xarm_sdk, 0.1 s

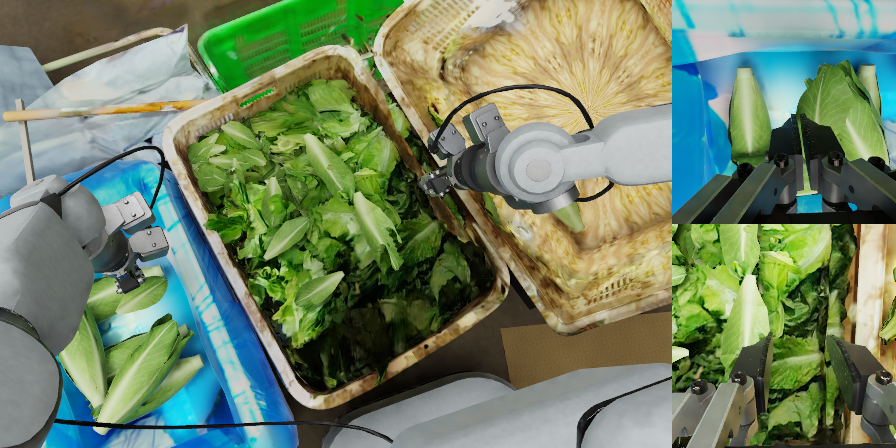R 441 -87 536, 35 12 -93, 25 -97 -3, 39. L 421 436 519, -1 7 -100, -97 -23 0, 3. Camera 155 176 1378, 29 -9 -95, -30 -95 0
right.set_servo_cartesian([440.8, -86.8, 535.6, -178.0, -21.9, 14.0])
right.set_gripper_position(329)
left.set_servo_cartesian([421.2, 435.8, 519.4, -179.8, 4.2, -76.9])
left.set_gripper_position(24)

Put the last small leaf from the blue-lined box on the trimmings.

right.set_servo_cartesian([440.8, -86.7, 535.5, -177.9, -21.9, 13.9])
right.set_gripper_position(336)
left.set_servo_cartesian([419.9, 368.5, 532.2, -179.7, 4.8, -77.4])
left.set_gripper_position(0)
